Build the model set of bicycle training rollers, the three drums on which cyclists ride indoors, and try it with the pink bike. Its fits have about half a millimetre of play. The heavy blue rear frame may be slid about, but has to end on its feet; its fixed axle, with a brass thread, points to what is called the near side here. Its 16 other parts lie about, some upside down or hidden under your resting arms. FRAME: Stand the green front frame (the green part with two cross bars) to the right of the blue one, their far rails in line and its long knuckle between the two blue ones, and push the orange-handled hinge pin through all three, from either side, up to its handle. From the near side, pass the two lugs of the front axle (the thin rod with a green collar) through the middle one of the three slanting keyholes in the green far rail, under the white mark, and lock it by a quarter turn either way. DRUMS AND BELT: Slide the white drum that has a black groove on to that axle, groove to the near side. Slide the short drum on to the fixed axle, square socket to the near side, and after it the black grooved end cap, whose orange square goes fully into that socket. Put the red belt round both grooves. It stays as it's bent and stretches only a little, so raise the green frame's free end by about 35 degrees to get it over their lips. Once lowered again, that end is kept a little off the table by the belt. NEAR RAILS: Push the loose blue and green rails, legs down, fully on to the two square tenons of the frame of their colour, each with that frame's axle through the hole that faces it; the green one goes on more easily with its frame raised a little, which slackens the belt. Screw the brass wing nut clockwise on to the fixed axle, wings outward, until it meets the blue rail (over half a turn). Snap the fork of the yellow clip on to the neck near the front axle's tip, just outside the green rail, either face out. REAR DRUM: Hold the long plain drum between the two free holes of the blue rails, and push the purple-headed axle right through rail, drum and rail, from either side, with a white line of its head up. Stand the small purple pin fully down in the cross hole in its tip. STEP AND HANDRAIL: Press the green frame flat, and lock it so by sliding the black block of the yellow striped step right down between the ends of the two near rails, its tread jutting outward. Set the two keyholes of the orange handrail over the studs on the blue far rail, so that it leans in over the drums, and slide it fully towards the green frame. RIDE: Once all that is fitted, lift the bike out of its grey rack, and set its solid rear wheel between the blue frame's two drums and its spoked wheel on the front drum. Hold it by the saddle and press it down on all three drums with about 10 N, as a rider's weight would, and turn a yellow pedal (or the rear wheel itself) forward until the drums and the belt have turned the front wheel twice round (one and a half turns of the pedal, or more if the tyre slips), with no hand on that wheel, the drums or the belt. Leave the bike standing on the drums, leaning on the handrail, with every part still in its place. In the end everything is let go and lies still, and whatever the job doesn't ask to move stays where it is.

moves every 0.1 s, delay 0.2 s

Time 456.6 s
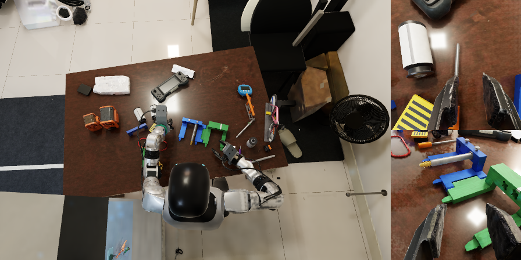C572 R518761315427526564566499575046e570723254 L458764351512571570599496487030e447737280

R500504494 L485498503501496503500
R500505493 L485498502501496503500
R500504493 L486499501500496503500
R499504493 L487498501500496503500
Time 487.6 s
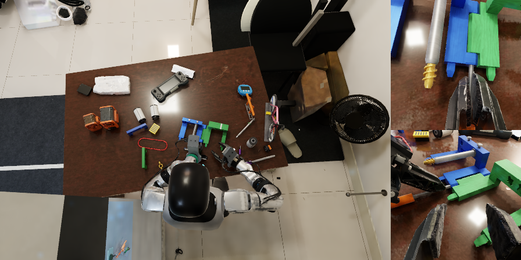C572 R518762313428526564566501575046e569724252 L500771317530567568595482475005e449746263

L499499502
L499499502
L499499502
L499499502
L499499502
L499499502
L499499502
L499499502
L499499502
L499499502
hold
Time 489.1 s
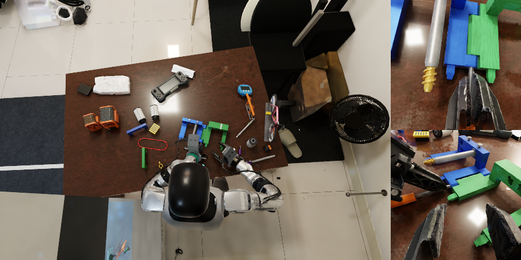C572 R518762313428526564566501575046e569724252 L501771318531567568595481475005e449745264

R500500500500500500469 L500500500501500500510
R500500500500500500489 L501501498
L502501497
L502501497
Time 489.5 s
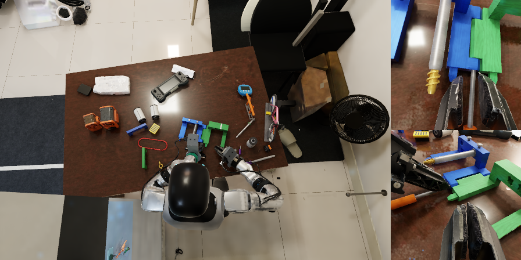C572 R518762313428526564566501575000e569724252 L500770319529566569596482477020e449745264

L502502497
L502502497
L502502497
R493503494499500499500 L502495496
R486505487497501497500 L502487495
R480506482496501496500 L502480497500507500500
R478506480496500496500 L502478502501513500500
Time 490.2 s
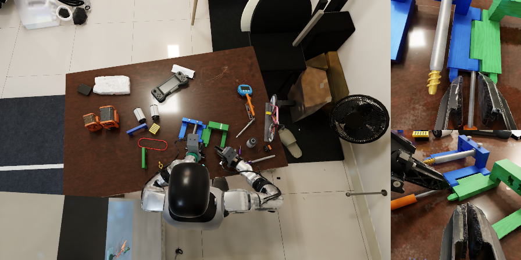C572 R517762313428527564567501574000e569724252 L500769319529566570596482477020e449745265

R480507481497500496500 L502481505502518501500
R479507480497501496500 L503485505502519500500
R478507479497501497500 L500488504502520501500
R478506479496501497500 L498490505502520502500
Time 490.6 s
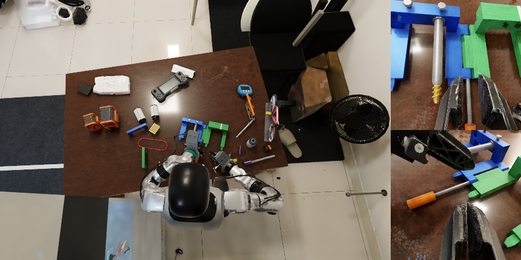C572 R510765306431534564568500573000e569725250 L500761321540564566590485460020e445742271

R478507479496500496500 L496491505503520503500
R478507479496500496500 L495492504503519503500
R485505485498500497500 L496496503502511502500
R486504485498500498500 L495496504502509502500
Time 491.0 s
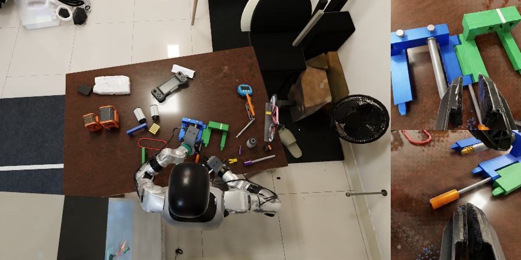C572 R503767300434539564570500572000e567727248 L499757323554563557578489438020e439736276

R486503485498500498500 L494496504502510503500
R485503485497500499500 L492495506503510504500
R489502489 L495498503501507503500
R491502490498499499500 L495499503501505502500
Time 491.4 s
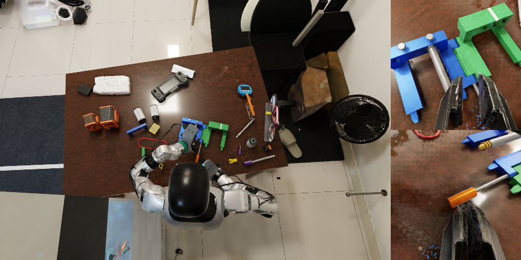C572 R499769297436542564570500571000e565729247 L498756324558562552571493430020e435732278

R491502490 L495498504501505502500
R490501489 L494497505502505502500
R489501489498500500500 L495497505502504502500
R490501489 L494497505502504502500
